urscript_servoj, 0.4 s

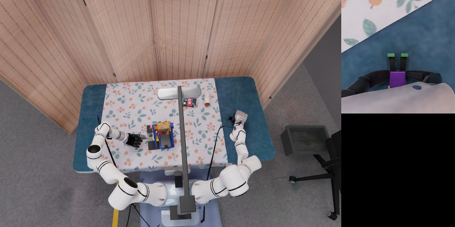R joints 26 -112 90 -50 -14 28 252, 510 -449 13, 23 36 -91, 84 -54 0, 25, tips -8 97 120, -21 118 148, -26 82 95, -39 82 75, -56 86 66. L joints -47 -84 -39 -39 -137 65 127, 381 196 95, 30 -95 2, 12 2 -99, 27, tips 16 94 115, 38 124 140, 39 81 90, 54 82 79, 65 87 60. Camera -110 31 1359, 46 -1 -89, -7 -100 -2
servoj([0.4514, -1.9486, 1.5676, -0.8646, -0.2407, 0.4918, 4.4019]) # right
rq_move(192) # right
set_thumb([-0.008, 0.097, 0.120]) # right
set_index([-0.021, 0.118, 0.148]) # right
set_middle([-0.026, 0.082, 0.095]) # right
set_ring([-0.039, 0.082, 0.075]) # right
set_little([-0.056, 0.086, 0.066]) # right
servoj([-0.8274, -1.4662, -0.6828, -0.6749, -2.3830, 1.1258, 2.2206]) # left
rq_move(189) # left
set_thumb([0.016, 0.094, 0.115]) # left
set_index([0.038, 0.124, 0.140]) # left
set_middle([0.039, 0.081, 0.090]) # left
set_ring([0.054, 0.082, 0.079]) # left
set_little([0.065, 0.087, 0.060]) # left

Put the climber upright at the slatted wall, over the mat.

servoj([0.4020, -1.8709, 1.5313, -1.0781, -0.0813, 0.6512, 4.3020]) # right
rq_move(255) # right
rq_move(175) # left
set_thumb([0.015, 0.094, 0.114]) # left
